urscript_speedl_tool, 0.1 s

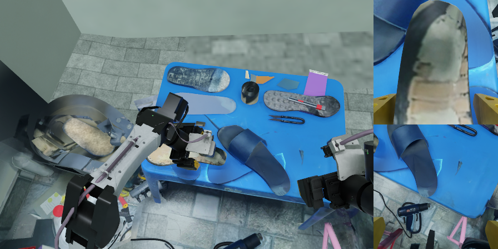R 262 608 142, -12 87 47, 97 0 24, 93. L -20 806 272, 54 84 -8, -24 6 -97, 67. Camera 1030, -7 91 41, 100 7 0

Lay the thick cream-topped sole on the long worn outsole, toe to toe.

speedl(in_tool([0.000, 0.000, 0.000, 0.00, 0.00, 0.00]), a=5) # right
rq_move(0) # right
speedl(in_tool([-0.005, -0.002, 0.000, 0.00, 0.00, 0.00]), a=5) # left
rq_move(153) # left
